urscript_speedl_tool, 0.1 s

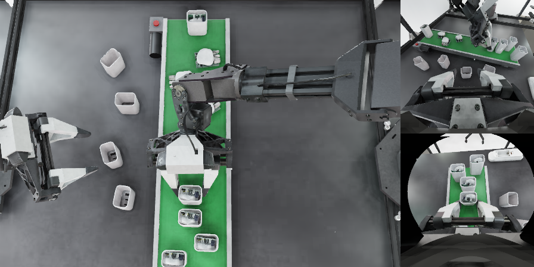R -31 754 104, 0 71 -70, -100 1 1, 42. L -221 716 172, 82 52 23, 28 -3 -96, 63. Camera 817, -2 96 28, 100 2 0

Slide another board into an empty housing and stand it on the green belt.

speedl(in_tool([0.006, -0.005, 0.005, 0.00, 0.00, 0.00]), a=5) # right
rq_move(255) # right
speedl(in_tool([0.000, 0.000, 0.000, 0.00, 0.00, 0.00]), a=5) # left
rq_move(0) # left
